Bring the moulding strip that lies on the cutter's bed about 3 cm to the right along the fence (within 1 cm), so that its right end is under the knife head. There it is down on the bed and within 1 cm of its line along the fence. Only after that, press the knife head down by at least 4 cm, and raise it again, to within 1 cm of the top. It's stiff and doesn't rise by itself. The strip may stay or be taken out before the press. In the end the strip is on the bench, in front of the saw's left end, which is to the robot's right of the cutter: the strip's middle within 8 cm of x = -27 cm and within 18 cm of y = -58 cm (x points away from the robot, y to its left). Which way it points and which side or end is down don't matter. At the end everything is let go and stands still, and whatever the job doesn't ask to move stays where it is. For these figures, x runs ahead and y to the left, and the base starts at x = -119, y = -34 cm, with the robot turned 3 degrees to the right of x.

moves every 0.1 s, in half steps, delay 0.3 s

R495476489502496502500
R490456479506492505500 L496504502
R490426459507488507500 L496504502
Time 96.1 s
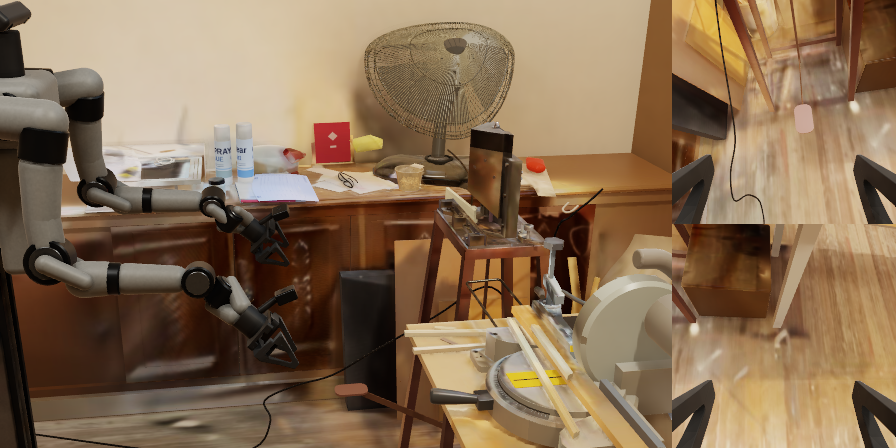C520 R476699605575566495510482402089e359645604 L464699742573566518507519402089e348645721

R485412448507486509500 L496504502
R483404450507486509500 L496504502
R481406452507484509500
R481406452509484509500
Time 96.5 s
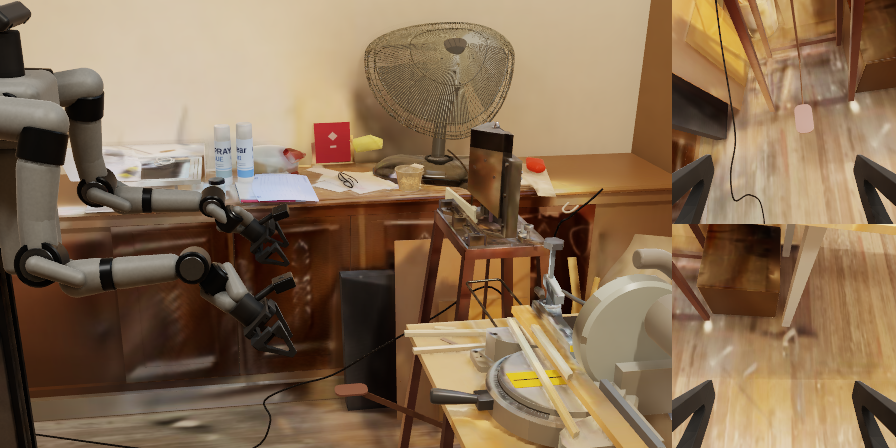C520 R474688601573568503516488402089e357643597 L464699742573566518507519402089e348645721

R483402450509484509500
R490416461505486507500
R493432469503490506500
R495468487502494504500
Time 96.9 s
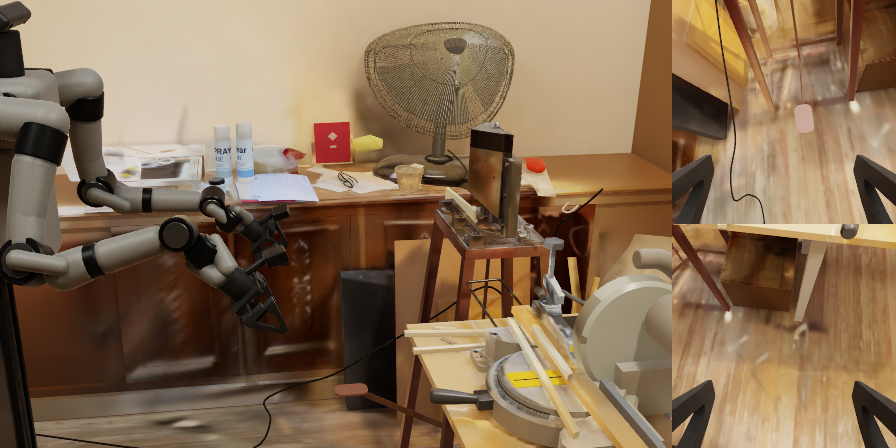C520 R470669591567572516526497403089e355637585 L464699742573566518507519402089e348645721

R500490498
hold
hold
L504496496500502498500e502498504
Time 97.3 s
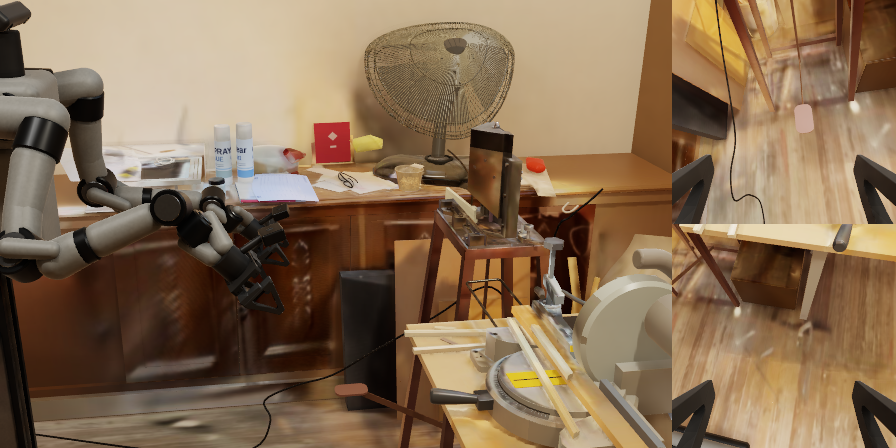C520 R469658585565574521531500405089e357631577 L464699742573566518507519402089e348644722

L516488483500512496500e505492513
L529480467501524492500e507484529
L541472450503534490500e514474542
L540468444505542490500e517464556
L528472440505550490500e516454566
L509480447505556492500e515442574
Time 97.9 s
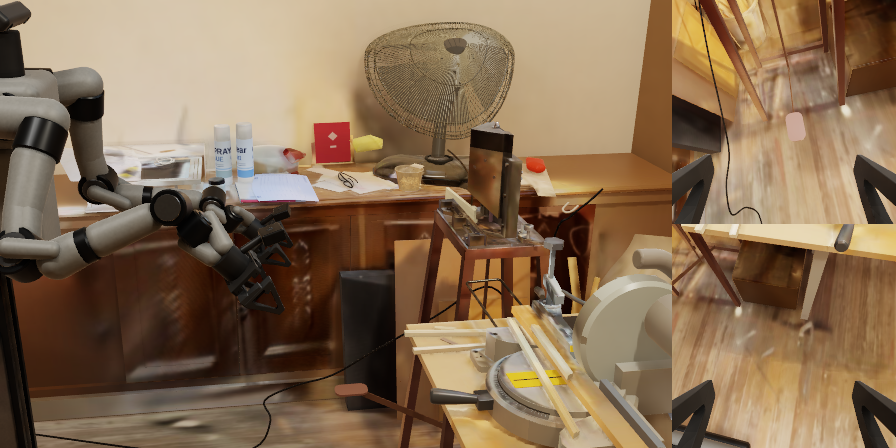C520 R468658586564574521532500405089e357631577 L467697737577563510497519402089e349642725

L484492462508558499500e512430580
L457502488510556505500e510416583
L434506518509554509500e506404583
L410510557511550515500e498392580
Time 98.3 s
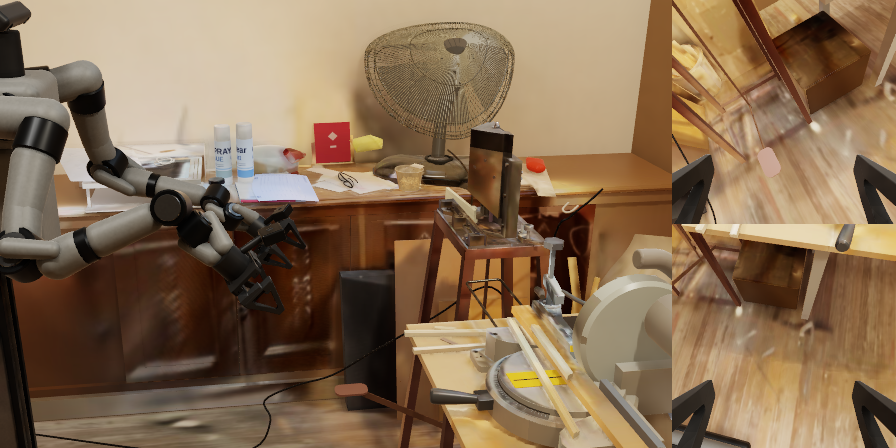C520 R468658586564574522532500405089e357631577 L471693721579558481462522410089e352633738

L388506596512542519500e489382573
L371492630512534521500e479374566
L356474657512528523500e468370557
L348454678514518523500e460368544
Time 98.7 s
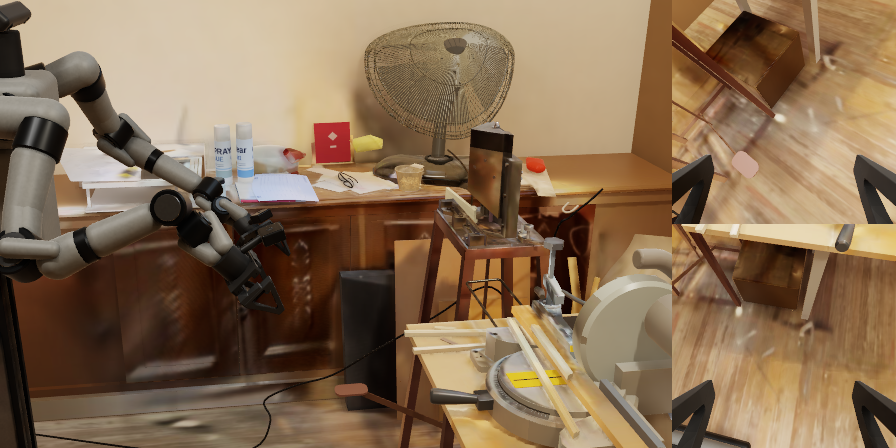C520 R468658586564574522532500405089e357631577 L455696722560565454428520434089e352614753

L344432684512510521500e451370533
L340412675510504519500e442376520
L340400663509498515500e437384508
L342394641507494511500e434396498
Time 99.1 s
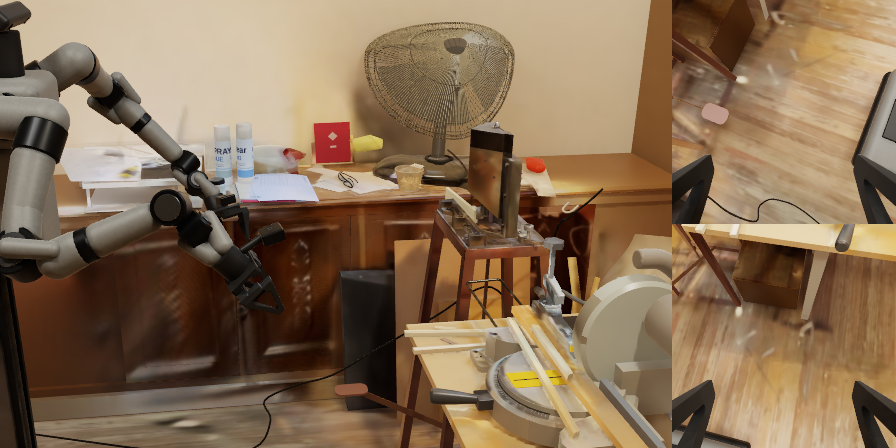C520 R468658586564574522532500405089e357631577 L423692749538577448413509451089e346590763

L350394618507492509500e433410491
L364400593506490505500e435422486
L379412571504490502500e443438482
L393432546502492504500e456454482
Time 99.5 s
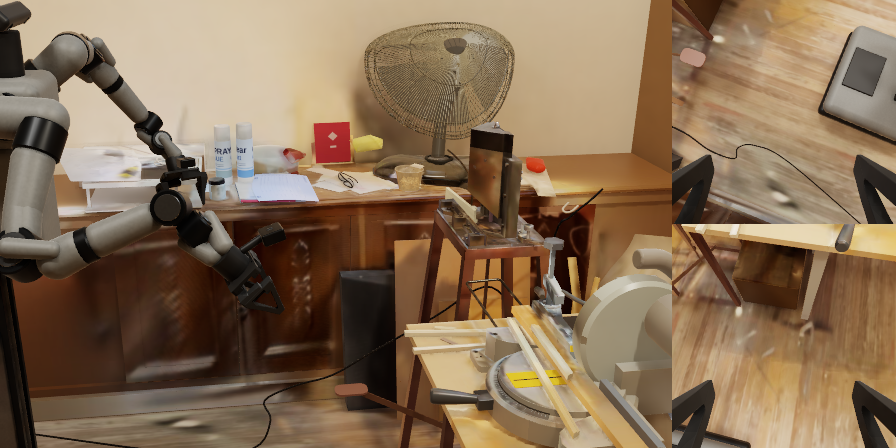C520 R468658586564574522532500405089e357631577 L389674778528583451413501451089e334568765

L417454526500494504500e468470483
L462468516e481484488
L495480512e490492495
L506492503
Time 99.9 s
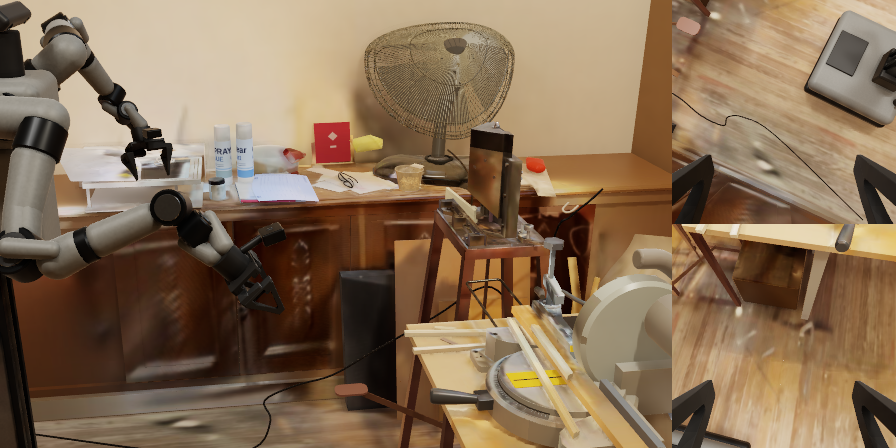C520 R468658586564574522532500405089e357631577 L365659791528585455416499446089e323556762

L504498498
L504498498
L504498498
L504498498
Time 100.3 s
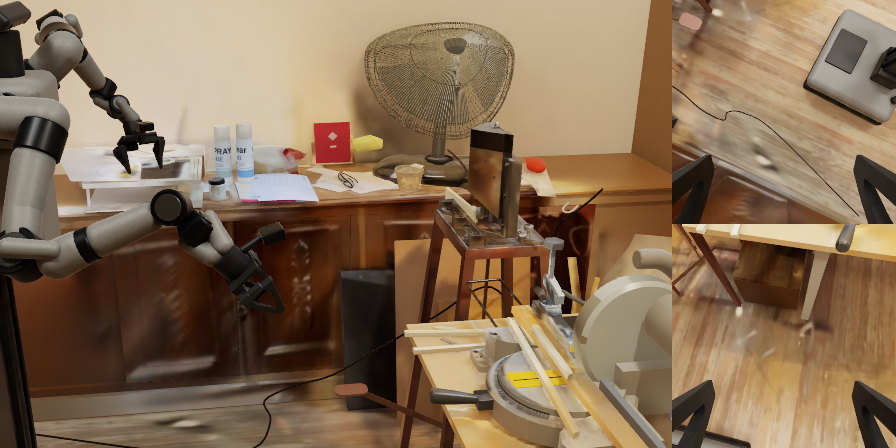C520 R469658586564574522532500405089e357631577 L362655793529585456417500445089e321554761

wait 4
B505502497
B509504495
B514506495
B516508494
B517508494
B517508494
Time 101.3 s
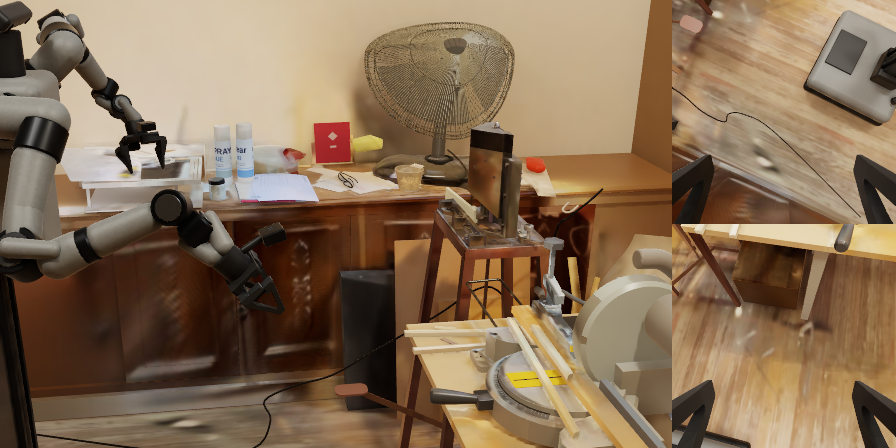C520 R469658586564574521531500405089e357631577 L364655793529585455416500446089e322554762

B517508494
B517508495
B518509495
B518509495
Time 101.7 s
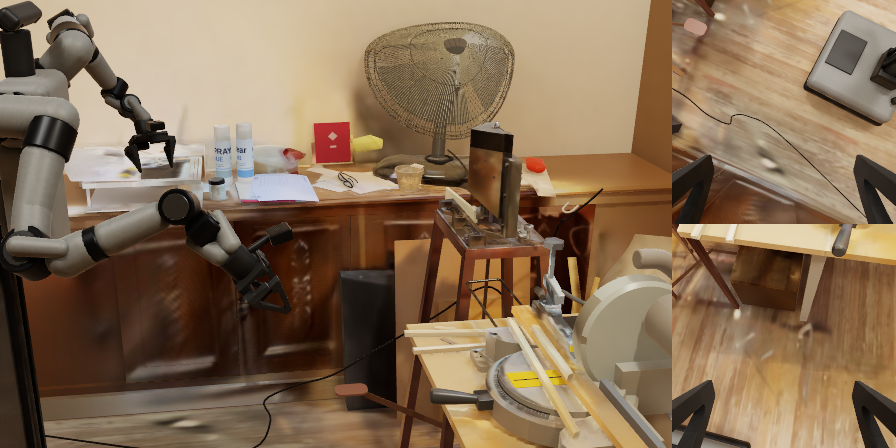C520 R472658586565574521530500405089e360631579 L370655795529584455415500447089e328554764

B518509494
B517509494
B517508494
B517508494
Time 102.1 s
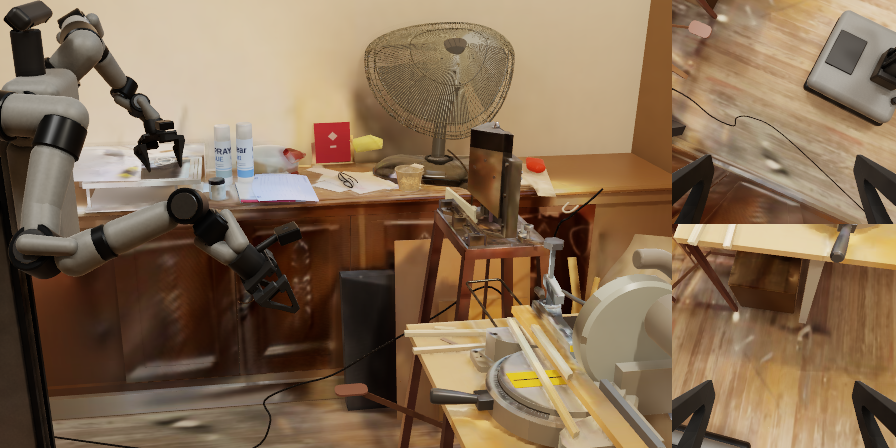C520 R476658587565574520529500404089e364631581 L376655797528584455415500448089e333554766

B517508494
B517508495
B517509494
B517509494
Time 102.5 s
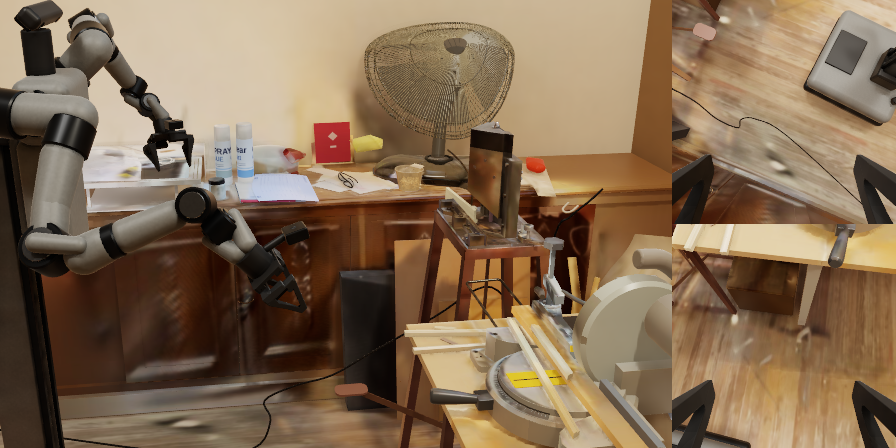C520 R479658587565574519528500404089e367631583 L382655799528584454414500449089e339554769

B518509495
B518508494
B518508494
B517508494
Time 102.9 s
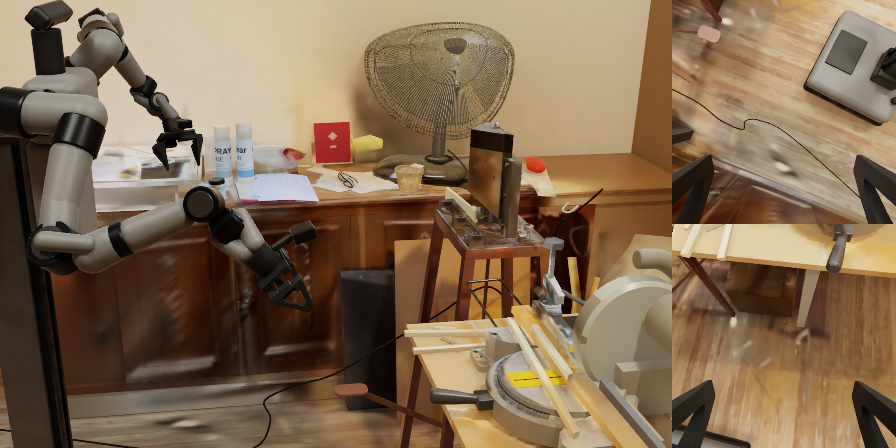C520 R483658588565574518527500404089e371631585 L388655800527584454414500450089e345554771

B517508494
B517509495
B517509495
B517509494
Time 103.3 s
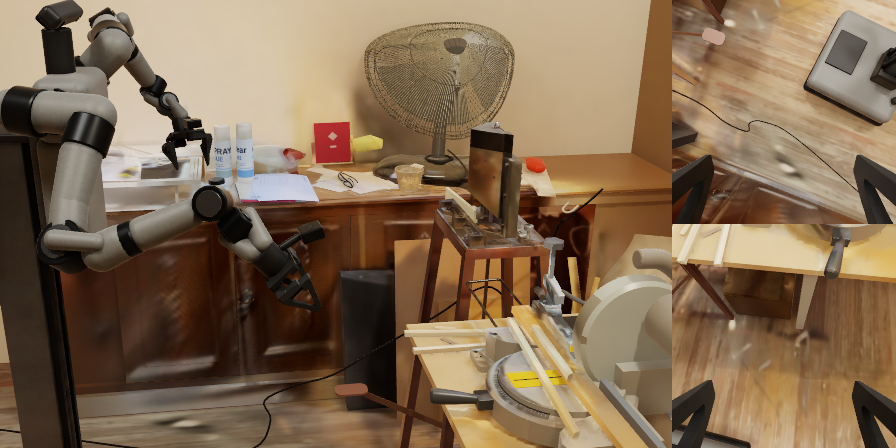C520 R486658589565574517525500403089e374631587 L394655802527584454413500451089e351554773

B517508494
B517508494
B517508494
B518508495
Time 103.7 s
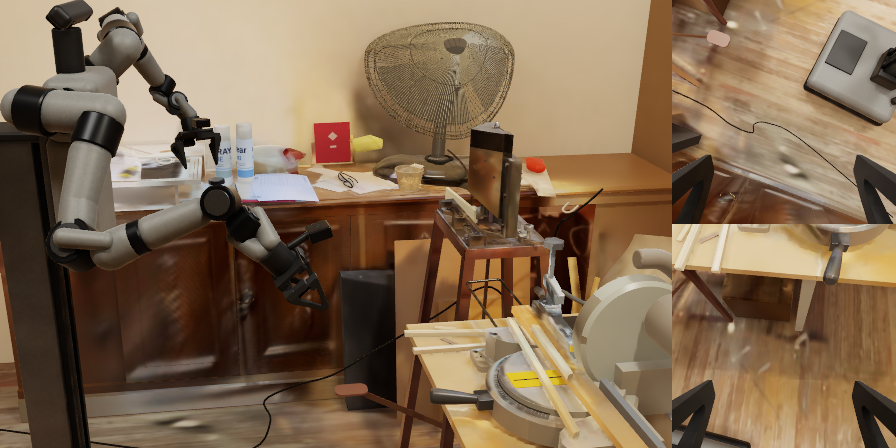C520 R490658589566574517524500403089e378631589 L400655804526584453412500452089e356554775

B518509495
B518509494
B517509494
B517508494
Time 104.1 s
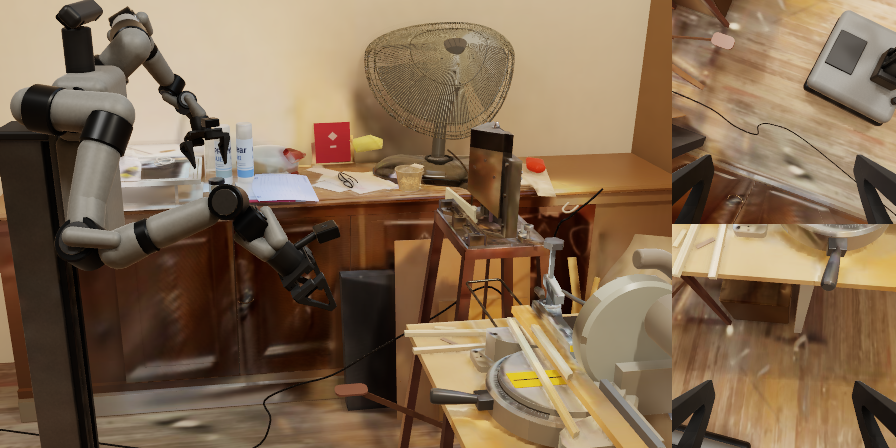C520 R493658590566574516523500403089e381631591 L406655805525584453412500453089e362554777

B517508494
B517508494
B517509494
B517509495
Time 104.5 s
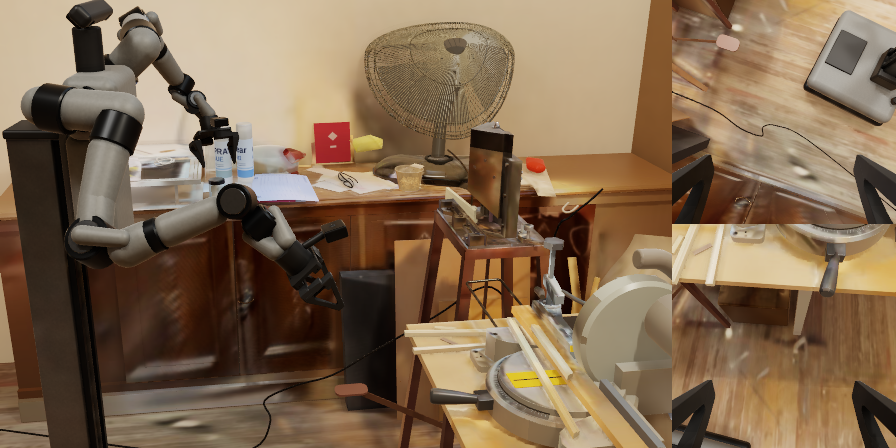C520 R497658590566574515522500402089e385631593 L412655807525584453411500454089e368554779

B517509495
B517508495
B518508494
B518508494
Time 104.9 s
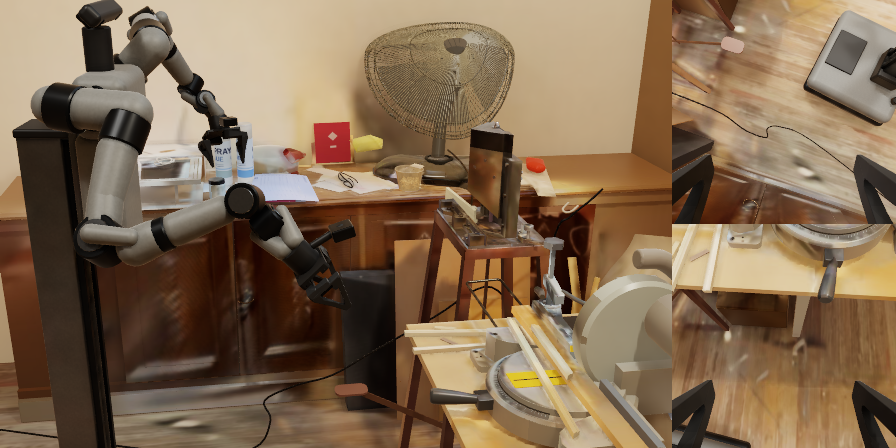C520 R500658590566574514521500402089e388631594 L419655808524584452411500455089e374554781

B518508494
B517509494
B517509494
B517509494
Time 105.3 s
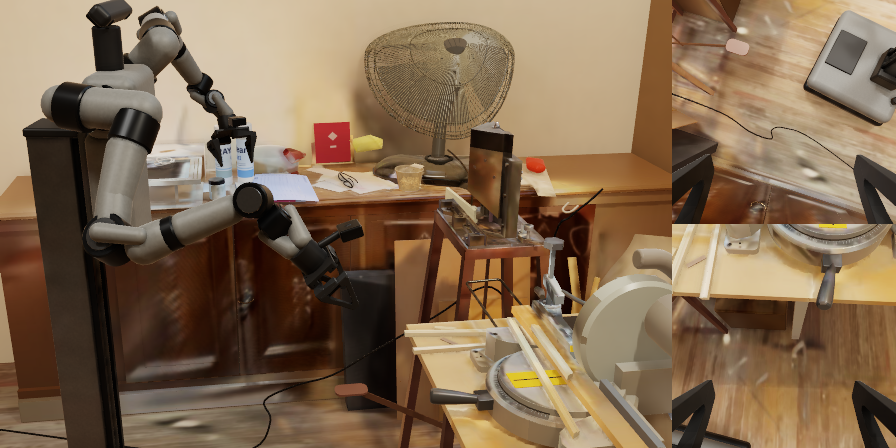C520 R504658591566574513519500402089e392631596 L425655809524584452410500456089e380554783

B517509494
B517508495
B517508495
B517508495
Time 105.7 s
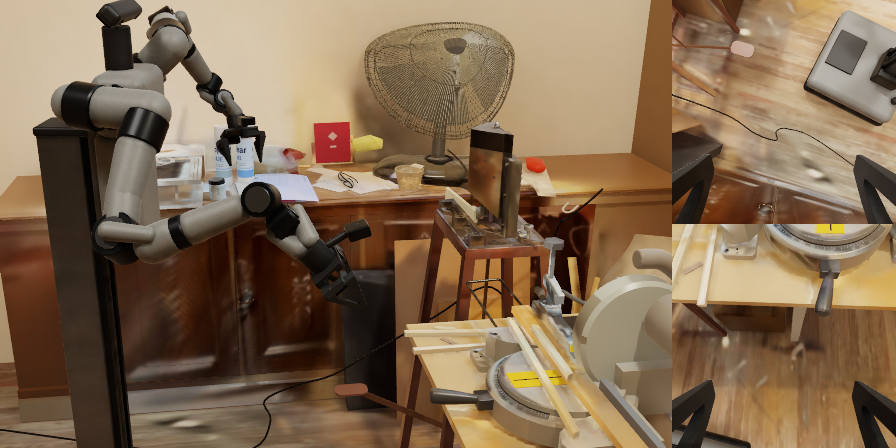C520 R508658591567574512518500402089e396631598 L431655811523584452410500457089e386554785

B517508494
B517509494
B517509494
B517509494
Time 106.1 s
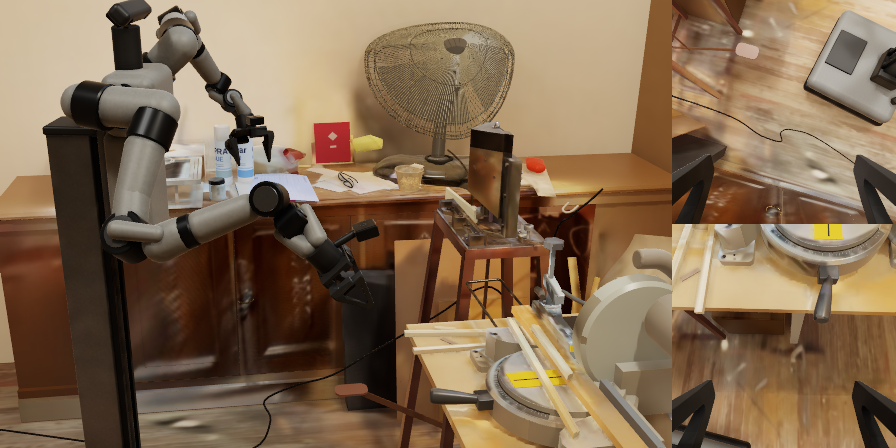C520 R511658591567574512517500401089e399631599 L437655812522584451409500458089e392554787

B517509494
B518508494
B518508495
B518508495
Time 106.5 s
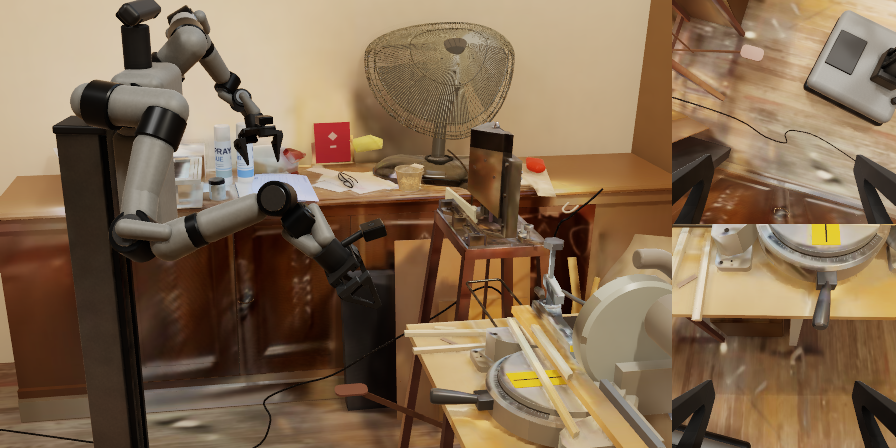C520 R515658591567574511516500401089e403631601 L444655813522584451409500460089e398554788

B517508494
B517509494
B517509494
B517509494
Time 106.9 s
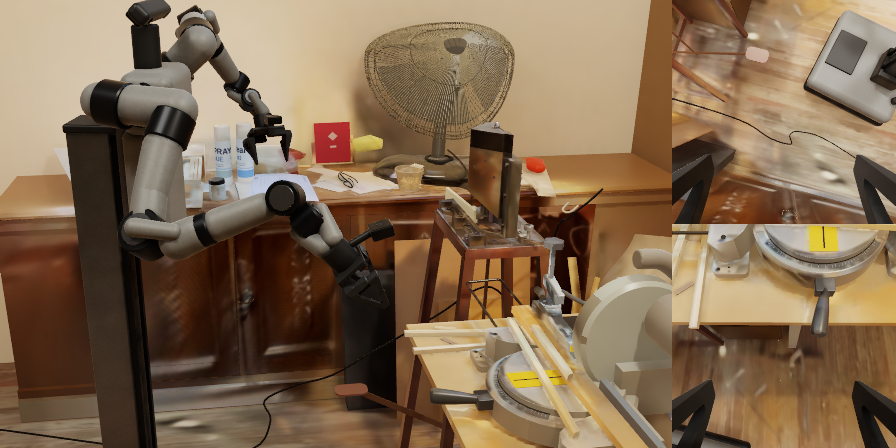C520 R518658592567574510515500401089e407631602 L450655814521584451408500461089e404554790

B517509494
B517508494
B517508495
B517508495
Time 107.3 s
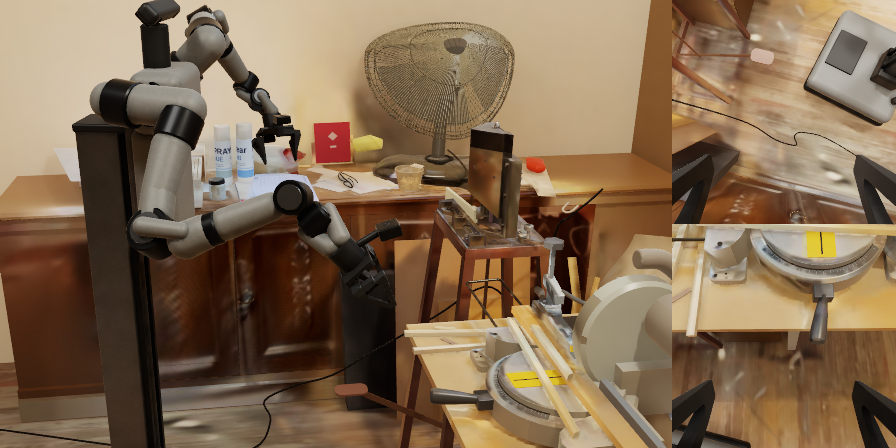C520 R522658592567574509513500401089e410631604 L456655815521584451408500462089e410554791

B517508494
B517509494
B517509494
B517509494
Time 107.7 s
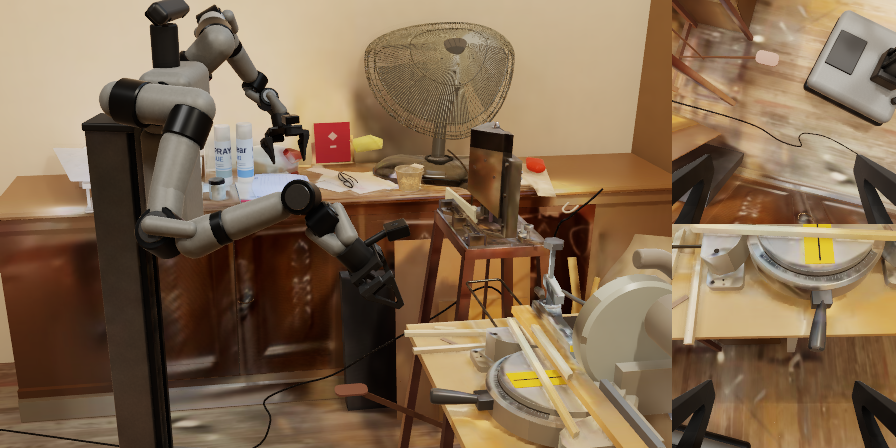C520 R525658592567574508512500401089e414631605 L462655815520584450407500463089e416554793

B517509495
B517508495
B517508494
B517508494
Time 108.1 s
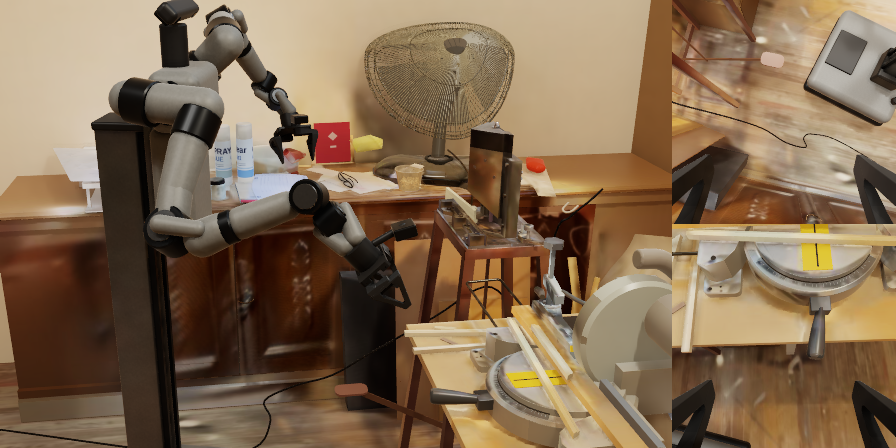C520 R529658592567574508511500401089e418631607 L469655816519584450407500464089e422554794

B517508494
B517509494
B517509495
B517509495
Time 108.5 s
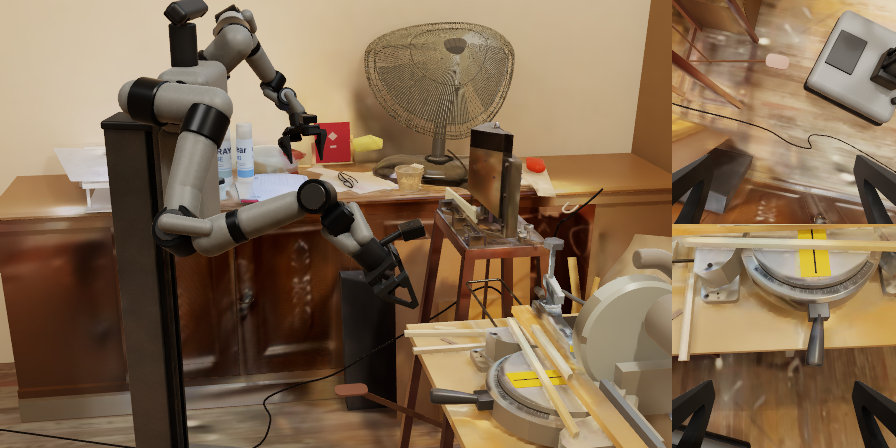C520 R532658592567574507510500400089e422631608 L475655817519584450406500465089e428554795

B518509494
B518508494
B518508494
B517508494
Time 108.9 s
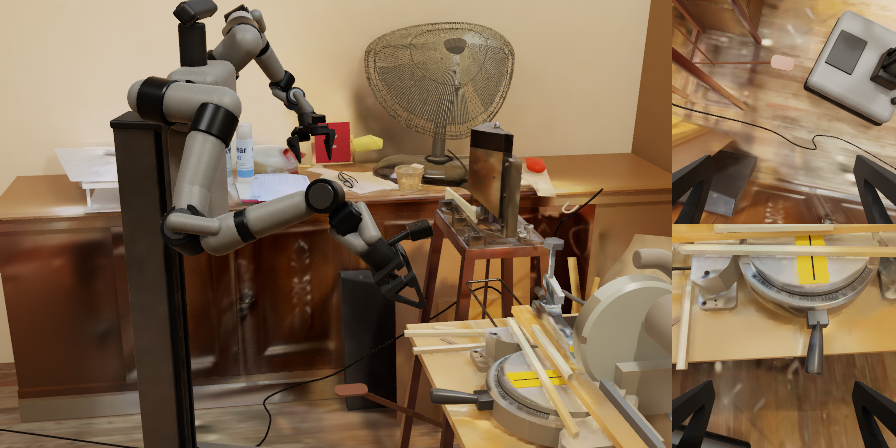C520 R536658592567574506509500400089e425631609 L481655818518584450406500466089e434554797

B517509494
B517509495
B517509495
B517509495
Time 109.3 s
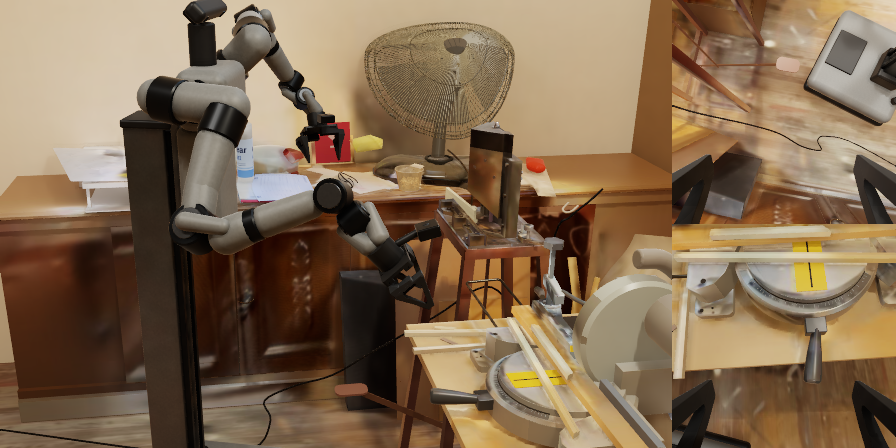C520 R540658591568574505507500400089e429631610 L488655818518584449405500468089e440554798

B517508494
B517508494
B517508494
B517509494
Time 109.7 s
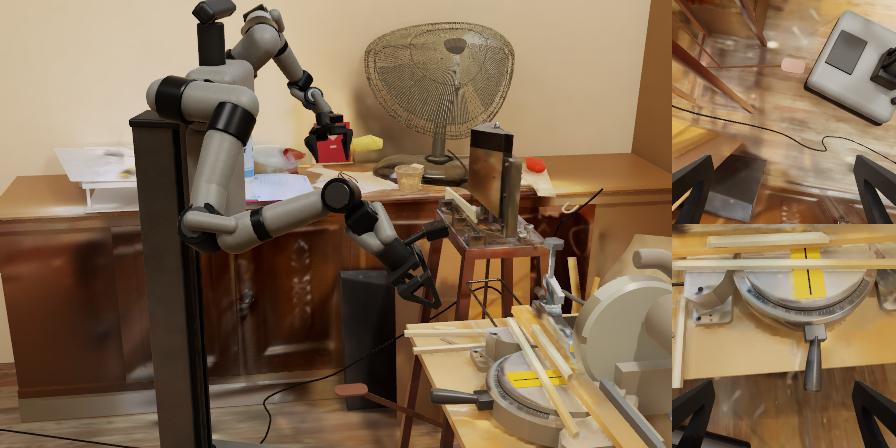C520 R543658591568574504506500400089e433631612 L494655819517584449405500469089e446554799

B517509494
B517509495
B517508495
B517508494
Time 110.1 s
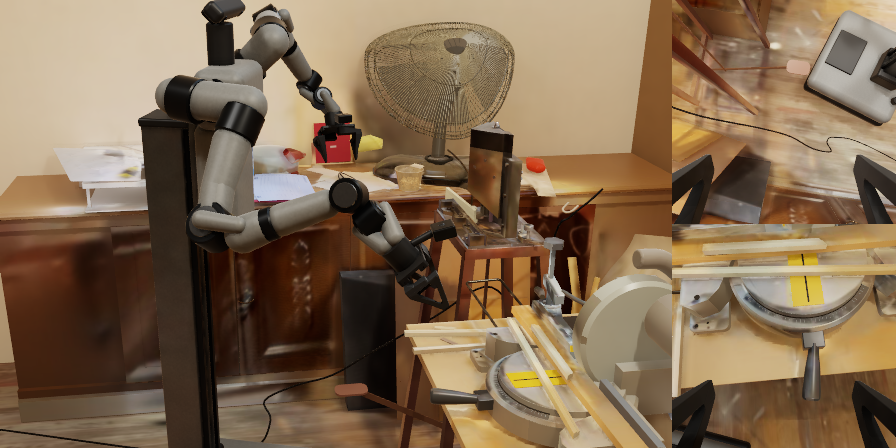C520 R547658591568574503505500400089e437631613 L501655819516584449405500470089e452554800

B517508494
B517509494
B517509494
B517509495
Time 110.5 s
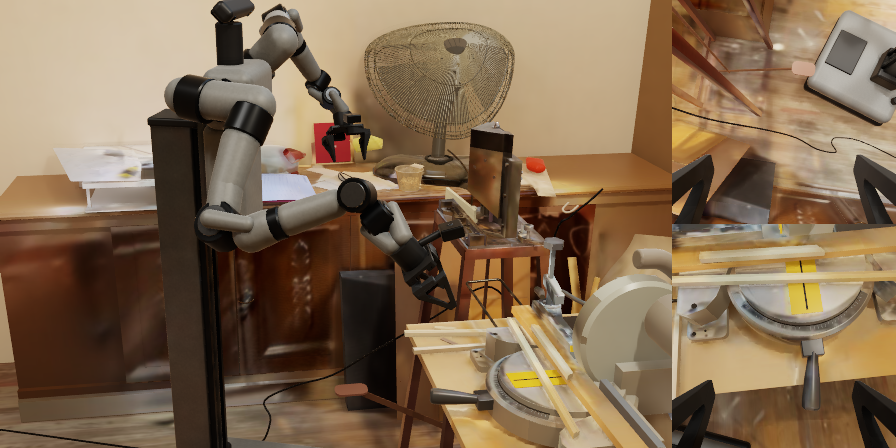C520 R550658591568574503504500400089e441631614 L507655819516584449404500471089e458554801

B517509495
B517508495
B517508494
B517508494
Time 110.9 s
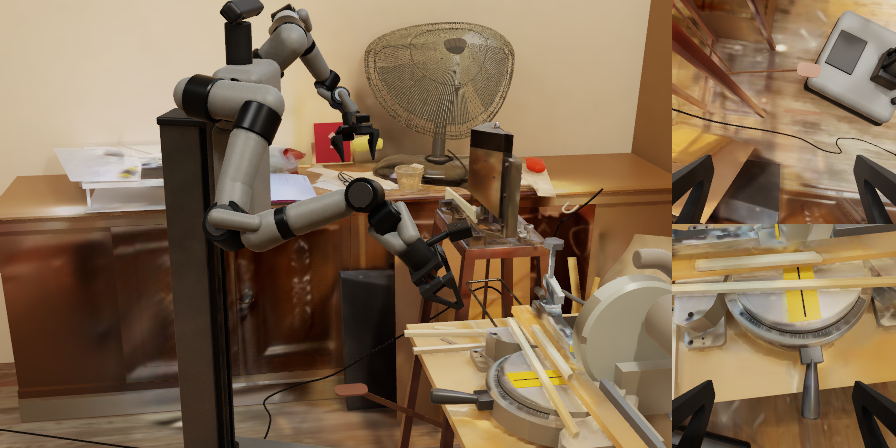C520 R554658590568574502502500400089e444631615 L513655819515584449404500472089e464554801

B517509494
B517509494
B517509494
B517509494
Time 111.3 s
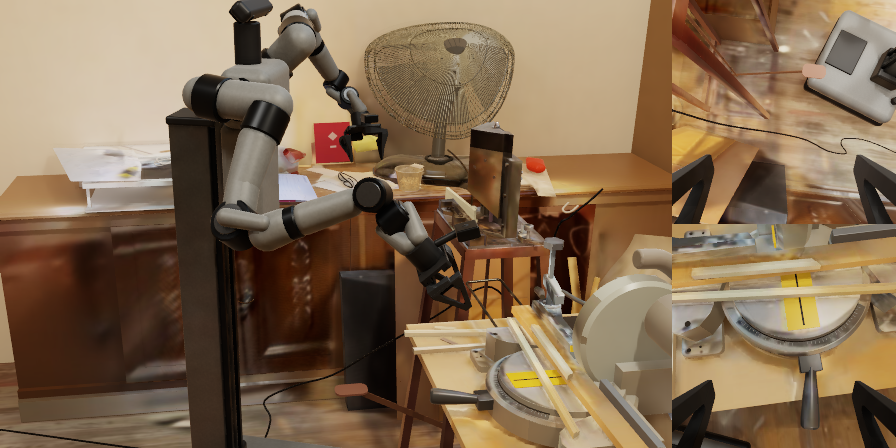C520 R557658590568574501501500400089e448631616 L520655819514584448404500473089e470554802

B517508495
B517508495
B517508494
B517509494
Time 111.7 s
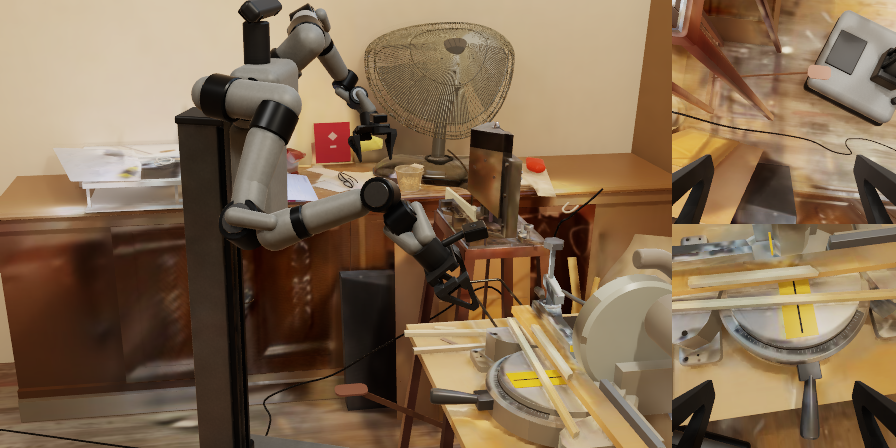C520 R561658590568574500500500400089e452631617 L526655820514584448403500475089e477554803

B517509494
B517509494
B517509495
B517508494
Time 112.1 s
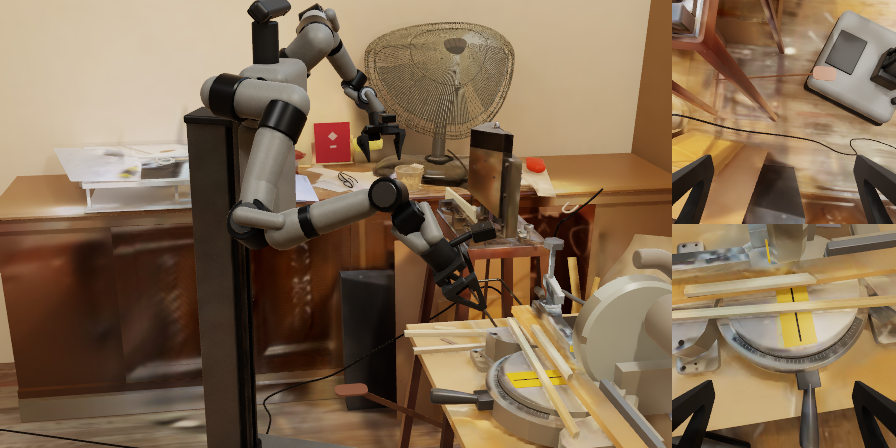C520 R564658589568574499499500400089e456631618 L532655819513584448403500476089e483554803

B517508494
B517508494
B517509494
B517509495
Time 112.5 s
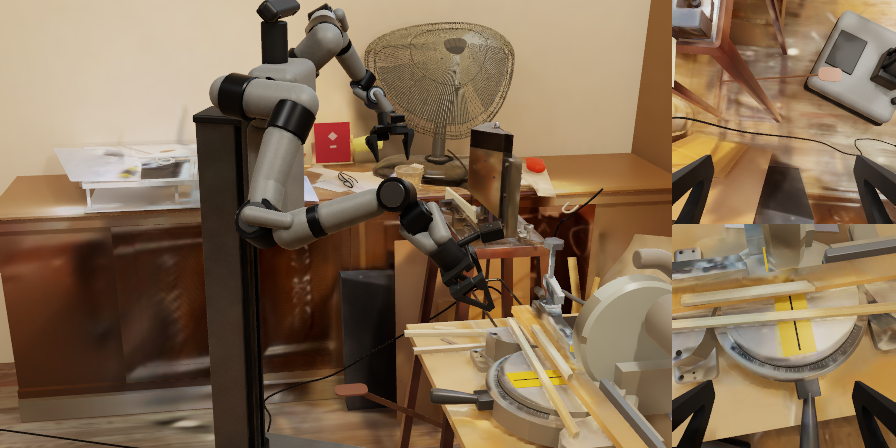C520 R568658589568574498497500400089e460631619 L539655819513584448403500477089e489554804

B517509495
B517509494
B517508494
B517508494
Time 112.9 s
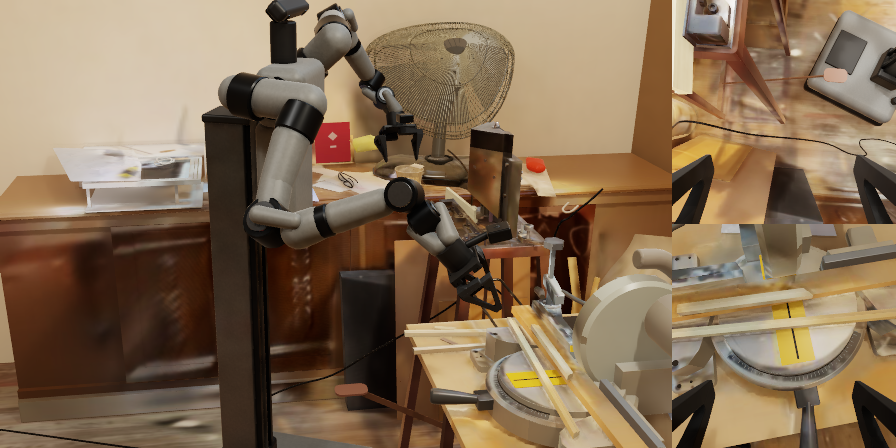C520 R572658588568574498496500400089e464631619 L545655819512584448402500478089e495554804

B517508494
B517509495
B517509495
B517509494
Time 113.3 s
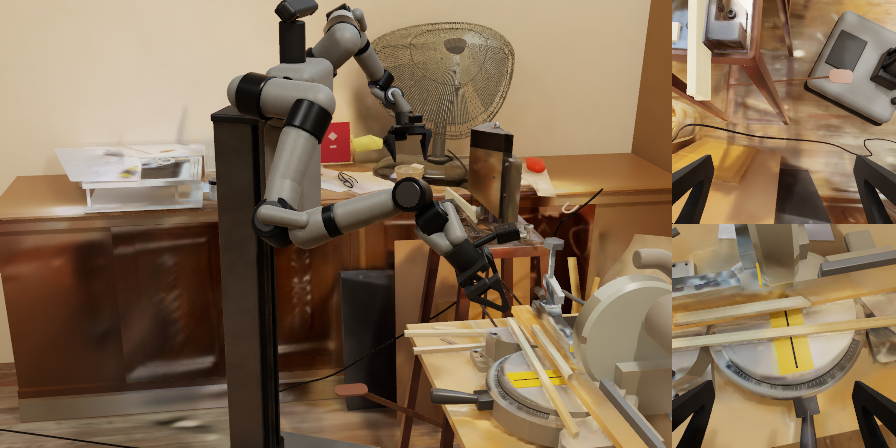C520 R575658588568574497495500400089e468631620 L551655819511584448402500479089e501554805

B517509494
B517508494
B517508494
B517508495
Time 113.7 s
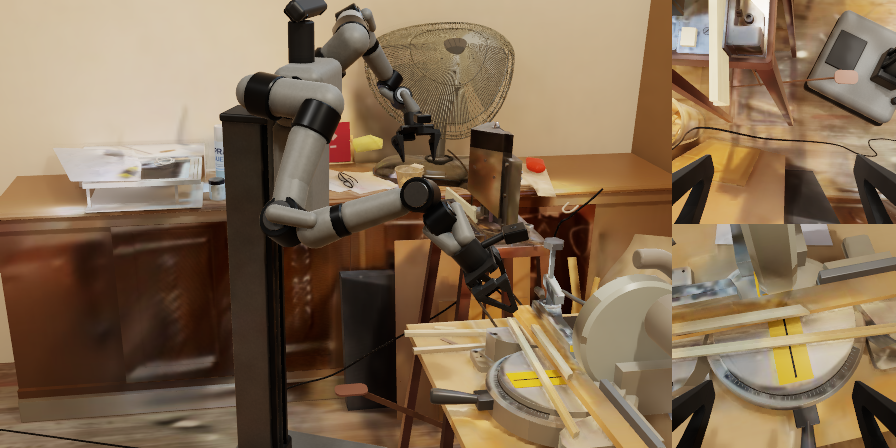C520 R579658587568574496494500400089e472631621 L558655819511584448402500481089e507554805

B517509495
B517509494
B517509494
B517509494
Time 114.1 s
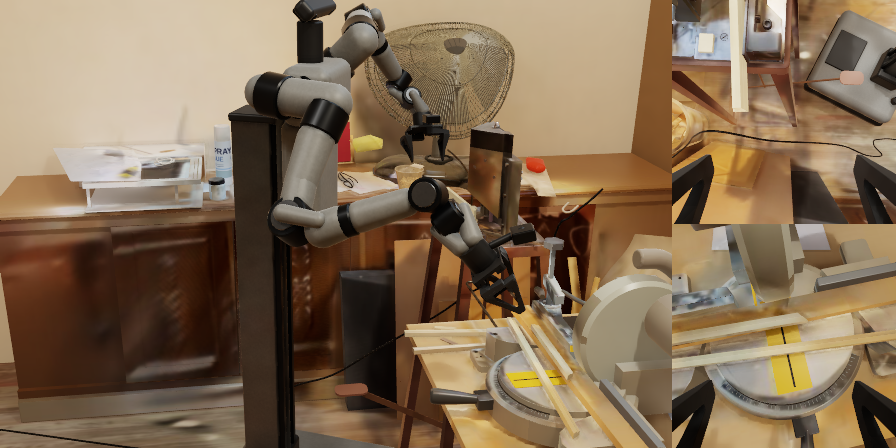C520 R582658586568574495493500400089e476631621 L564655818510584447402500482089e514554805

B517508494
B517508494
B517508494
B517508495
